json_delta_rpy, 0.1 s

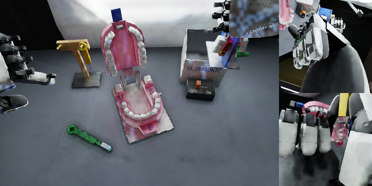R 556 -178 264, 61 -10 -78, -16 -99 0, 13, tips 39 91 67, 40 53 73, 25 72 4, 39 72 -9, 54 69 -26. L 403 271 207, -1 -40 -92, 34 -87 37, 54, tips 28 -109 72, 31 -32 74, 17 -69 6, 32 -69 -7, 46 -70 -20. Camera 180 42 485, 59 3 -81, -1 -100 -5

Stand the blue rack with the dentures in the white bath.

{"right": {"position": {"x": 11.3, "y": 1.6, "z": -2.0}, "rotation": {"roll": 0.2, "pitch": 0.0, "yaw": -0.2}, "grip": 0.00}, "left": {"grip": 0.61}}
